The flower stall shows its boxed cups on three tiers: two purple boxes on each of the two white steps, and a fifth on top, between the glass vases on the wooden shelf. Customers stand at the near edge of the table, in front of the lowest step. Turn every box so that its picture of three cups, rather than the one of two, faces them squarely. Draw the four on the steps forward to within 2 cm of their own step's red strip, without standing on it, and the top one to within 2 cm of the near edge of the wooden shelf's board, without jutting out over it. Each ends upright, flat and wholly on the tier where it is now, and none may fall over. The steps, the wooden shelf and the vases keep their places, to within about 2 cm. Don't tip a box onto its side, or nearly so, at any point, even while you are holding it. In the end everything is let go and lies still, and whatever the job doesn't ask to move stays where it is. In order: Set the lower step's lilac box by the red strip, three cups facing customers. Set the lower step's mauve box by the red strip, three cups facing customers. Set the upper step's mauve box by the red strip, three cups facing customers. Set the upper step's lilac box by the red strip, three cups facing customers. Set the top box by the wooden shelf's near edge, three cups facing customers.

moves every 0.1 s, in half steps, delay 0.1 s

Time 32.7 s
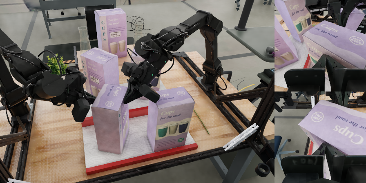C538 R492617382440572464460512591000 L469617386576552540546501411000

R482496516501508504500 L504496497
R484496516501506504500 L504496499
R486486514501506504500 L502486498498500498500
R486474514500506504500 L504476499499498496500
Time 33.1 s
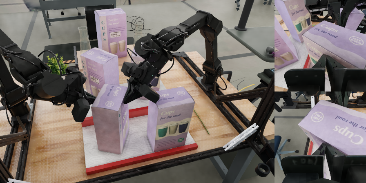C538 R492617382440572465460511591000 L469617386576552539545501411000

R486468512500506504500 L504470499
R486470512 L504470499
R486480512 L504480500
R486488512 L504488500
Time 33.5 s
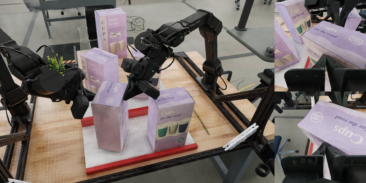C538 R492613382440572465461511591000 L469613385576551539545501411000

R486494514 L504494500
R486494512 L502494498
R486492512 L504494499
R487492510 L504494499
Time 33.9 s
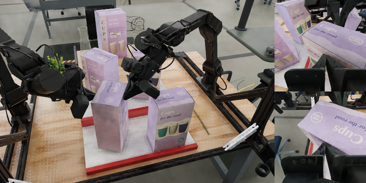C538 R492613382440572465461511591000 L469613385576551539545501411000

R486492512 L504494500
R484492512 L504494500
R486492512 L504494500
R486492512 L504492499
R486494512 L504494499
R486492512 L504494499
